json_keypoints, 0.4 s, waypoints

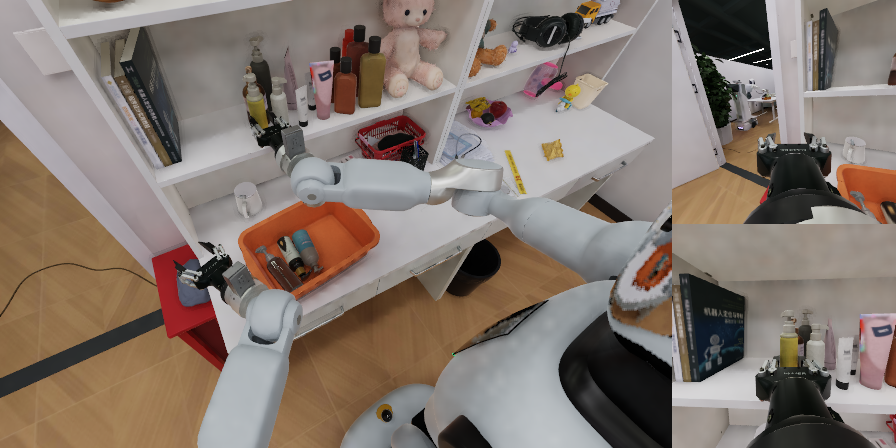R 815 16 415, 100 -3 0, -3 -100 0, 41. L 614 322 266, 93 33 -18, 33 -94 -7, 68. Camera 86 246 895, 51 -33 -79, -55 -84 0
{"right": {"points": [695.6, 20.6, 415.2, 816.5, 46.9, 414.9, 814.4, -14.0, 414.8]}, "left": {"points": [503.1, 282.2, 286.7, 628.6, 280.7, 262.5, 599.8, 364.0, 268.7]}}

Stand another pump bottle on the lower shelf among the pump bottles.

{"right": {"points": [695.6, 20.6, 410.5, 815.8, 26.4, 410.3, 815.1, 6.4, 410.3]}, "left": {"points": [503.1, 282.2, 286.7, 628.6, 280.6, 262.5, 599.7, 364.0, 268.7]}}
